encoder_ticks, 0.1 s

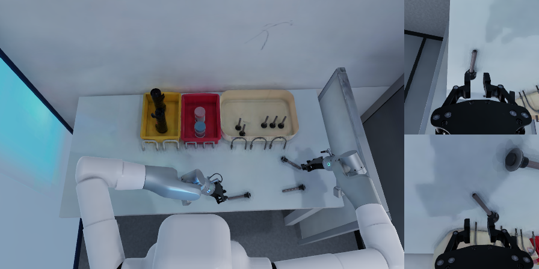R joints 59 79 -71 -79 -132 -41 -47, 442 -455 75, 30 28 -91, -53 84 8, 26. L joints -95 19 113 -107 79 -38 -10, 307 -98 74, 4 -48 -87, 96 25 -10, 19. Camera 10 -15 1262, 43 1 -90, 1 -100 0
2716,2947,1237,1144,546,1576,1517,26,964,2265,3337,833,2942,1618,1937,19

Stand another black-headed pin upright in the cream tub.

2716,2961,1230,1120,517,1591,1517,27,955,2249,3346,824,2972,1613,1931,20
